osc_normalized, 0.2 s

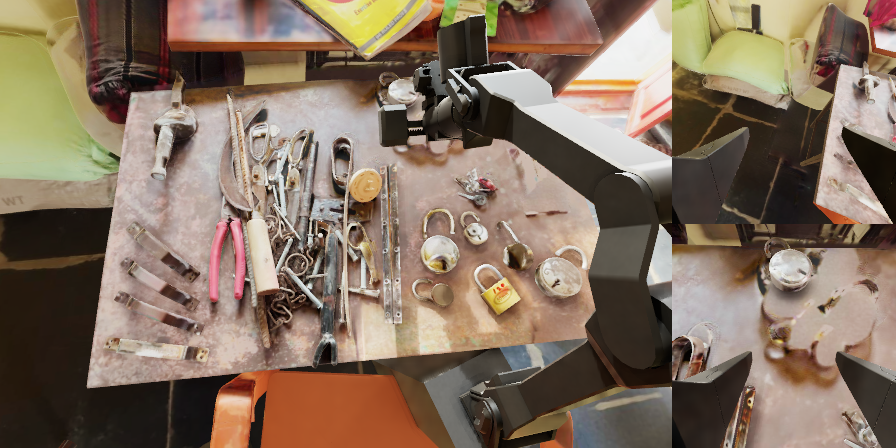R 451 -429 69, 47 -15 -87, -32 -95 -1, 77. L 360 314 277, 77 1 -64, 1 -100 0, 86. Camera 188 -131 564, 30 -15 -94, -41 -91 1

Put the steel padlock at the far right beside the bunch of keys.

[0.307, -0.100, -0.009, -0.017, -0.029, 0.022, -0.82, 0.000, 0.000, 0.000, 0.000, 0.000, 0.000, -1.00]
